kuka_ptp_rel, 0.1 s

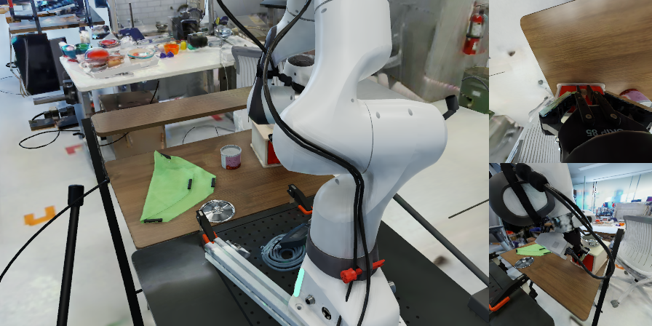R joints -19 35 -1 -130 8 182 -20, 551 -211 56, 27 -10 -96, 16 99 -6, 21. Camera -445 389 743, 77 -35 -53, -41 -91 0

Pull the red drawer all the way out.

PTP_REL {A1 -0.43, A2 -0.52, A3 0.30, A4 -1.32, A5 -0.04, A6 0.81, A7 -0.20}
GRIP(0.4)
